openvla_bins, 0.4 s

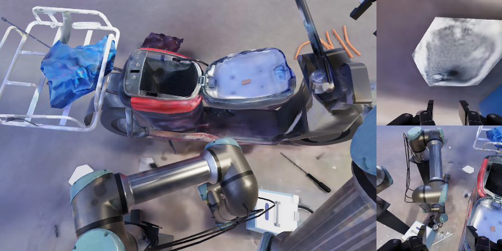R 370 -211 466, -44 62 65, -33 -79 52, 62. L 244 527 1238, 17 90 40, 98 -19 1, 40. Camera 1397, -9 -43 -90

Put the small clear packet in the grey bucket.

128 128 128 128 128 128 180 128 128 128 128 128 128 118
